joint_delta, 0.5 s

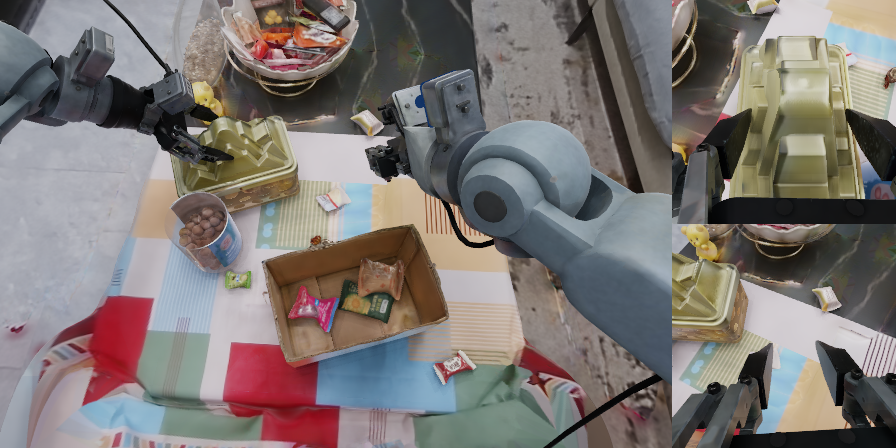R joints 65 48 -91 97 132 -38 22, 632 -95 212, 59 32 -74, 47 -88 0, 37. L joints 127 52 -80 -59 -78 17 59, 672 160 155, 25 -62 -74, -93 -36 -1, 75. Camera 289 -48 706, 40 2 -92, 6 -100 0

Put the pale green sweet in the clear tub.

R500500500500500500500501 L502501500504500500502521
